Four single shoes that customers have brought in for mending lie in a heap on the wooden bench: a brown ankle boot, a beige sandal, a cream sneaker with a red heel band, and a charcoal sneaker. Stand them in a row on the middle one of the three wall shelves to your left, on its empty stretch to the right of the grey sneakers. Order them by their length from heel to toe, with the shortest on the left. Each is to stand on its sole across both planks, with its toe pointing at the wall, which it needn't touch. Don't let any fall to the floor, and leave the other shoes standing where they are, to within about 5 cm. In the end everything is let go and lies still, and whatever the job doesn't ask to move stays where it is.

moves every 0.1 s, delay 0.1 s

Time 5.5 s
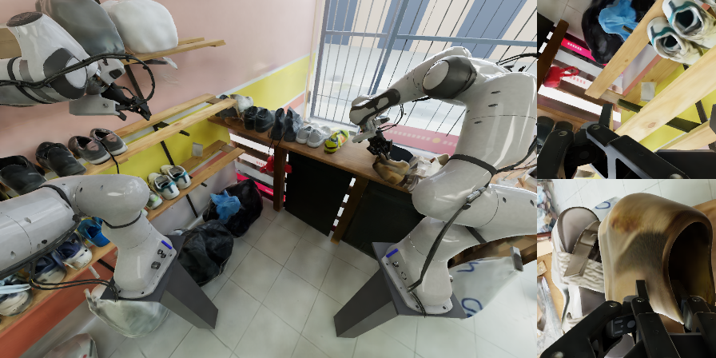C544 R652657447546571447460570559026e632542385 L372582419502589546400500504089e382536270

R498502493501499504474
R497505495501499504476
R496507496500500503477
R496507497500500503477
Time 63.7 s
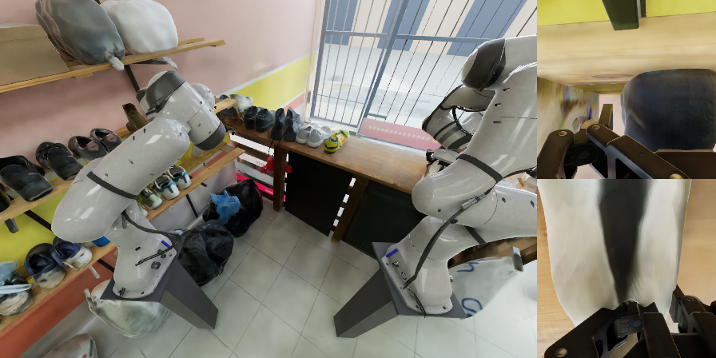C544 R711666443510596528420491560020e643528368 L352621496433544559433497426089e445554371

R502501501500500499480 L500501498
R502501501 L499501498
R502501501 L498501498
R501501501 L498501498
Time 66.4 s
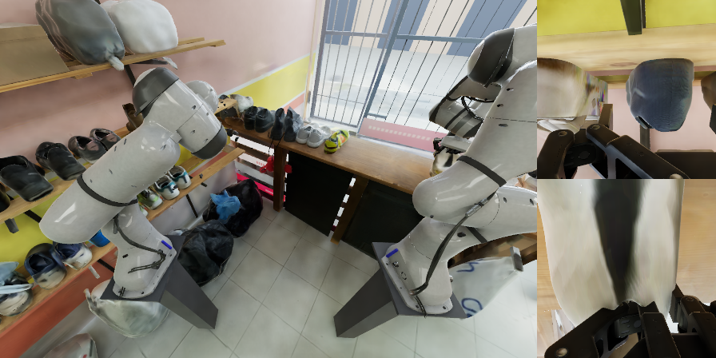C544 R713646446513595528418495557019e638521360 L370614484433544559432496426087e450548349

R428446485499472500490 L575490461497515500460
R415467482498466499490 L576488469496520500468
R410480480497462498490 L576487475495524501478
R410484480497460498490 L577487478494527501488
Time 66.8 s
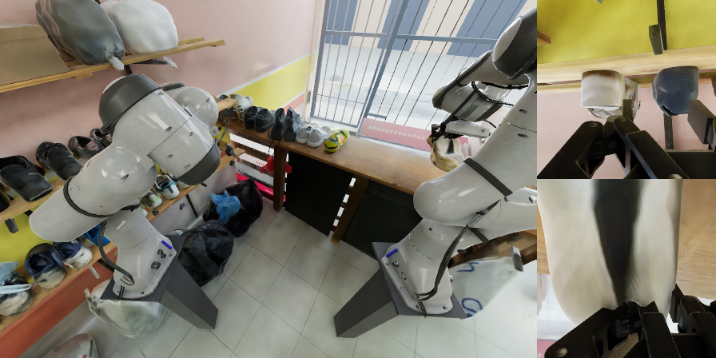C544 R697630448507595531405497532019e633514345 L395610473442545568422494437051e450544325

R413483480498459497490 L579487480493529502500
R415481481499459497490 L581488481493530502500
R417480481499459497490 L583488482493531502500
R417480480499459496490 L584489482493531501500
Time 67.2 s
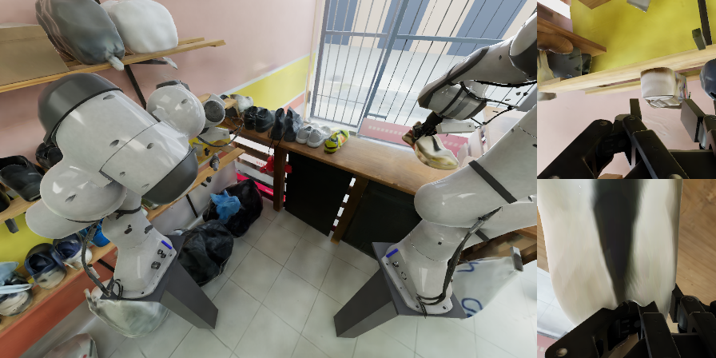C544 R669628448497595530401502487019e629511334 L423604465463547580407488464044e442538310

R418480481498459496490 L584489482493532501500
R419481481498459496490 L584489482493532502500
R421481481499459496490 L586488483493532502500
R423482482499459495490 L588486484493531502500
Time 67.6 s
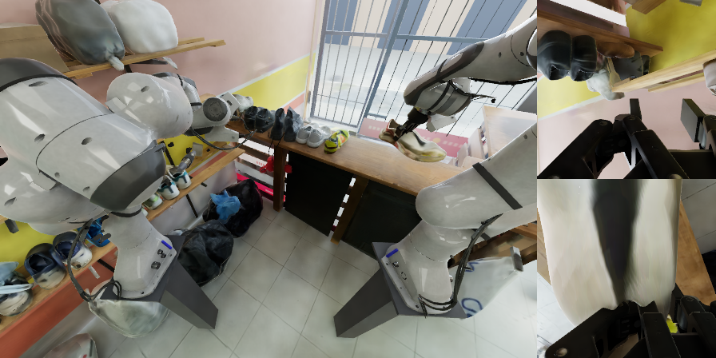C544 R644624447489596527415505447019e626509328 L447600459486550585402484494044e432531304

R424482482499459495490 L589484484493532501500
R425482482499459495490 L590483485492532501500
R426482483498459495490 L590484485492532501500
R428481485498459494490 L591484485492532501500e460465549
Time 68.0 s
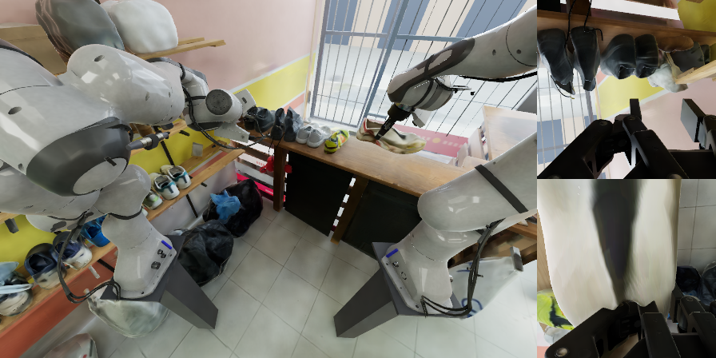C544 R623622446484596522440508420019e625509325 L470596453506554584404480520044e424524306

R430480488499459494490 L591484486492532501500e461468558
R431480490499459494490 L591483485492532501500
R432480492499459494490 L593482484492532500500
R433482494498460493490 L593481484492532500500
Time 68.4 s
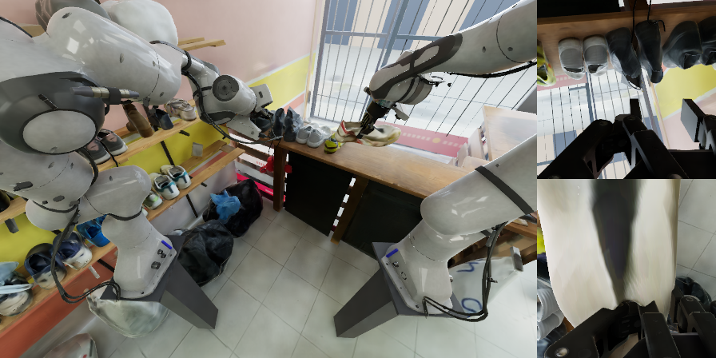C544 R599618444481597515479511403019e623509325 L496592447528560575415479549044e415517318

R433483496498460493490 L578484491493527500500
R456487498498472494490 L563479497495522499500
R480490500499484495490 L541474503498515497500
R477490500499481495490 L537472503499513497500
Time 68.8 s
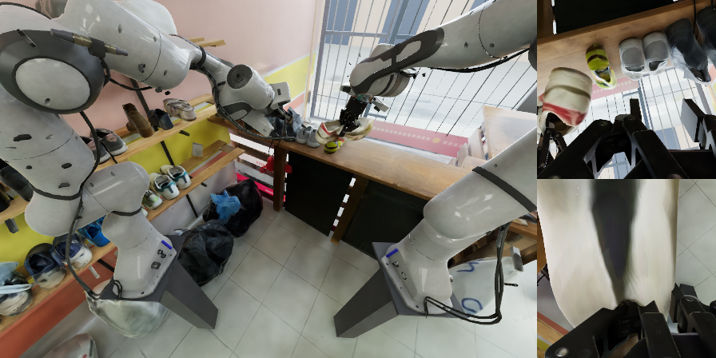C544 R578615442480598508515511402019e620509329 L518593442544566561431481570044e410513335

R487490499499485495490 L538476500499513499500
R472487498499480495490 L545489505500513500500
R480488498499486495490 L535494509501509500500
R472487498499482495490 L540504518502508501500
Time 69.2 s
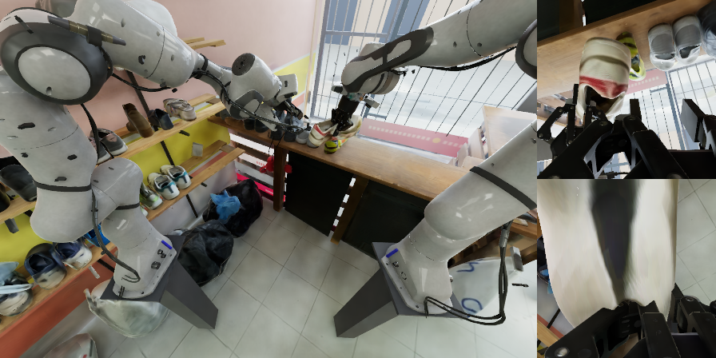C544 R569614443481598504534511407019e617510333 L530589439554568551442486580044e411514342

R475487498499482495490 L535509525503504501500
R477487499499483495490 L532511530503502500500
R487489500499489495490 L523506528504500500500
R498490500499494495490 L516498524504500499500
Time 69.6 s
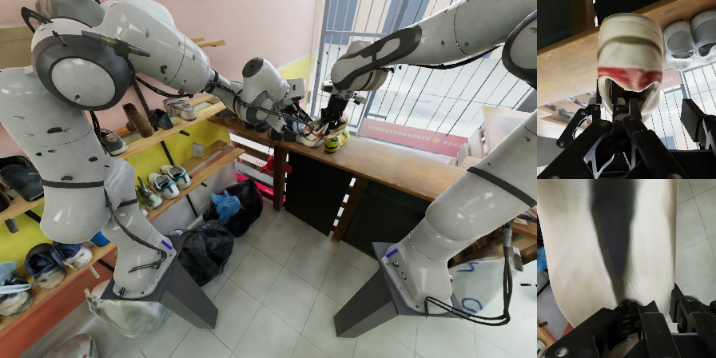C544 R560613442482598502548510413019e615511335 L536595441554569548445486583044e417517344

R505491500499497496490 L512490519504500498500
R509491499499499496490 L509486516503500498500
R509490498499500497490 L507485515503500498500
R509490497499500497490 L506486515503499498500
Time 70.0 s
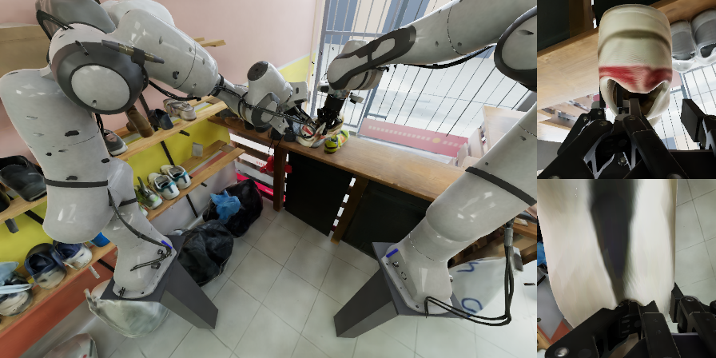C544 R558613443484599501551509415019e613511337 L538596443554569548446485583044e421519345

R508491498 L505489512503499498500e507503500
R506493498 L504494508
R504495497 L503498504
R501497496 L502499502
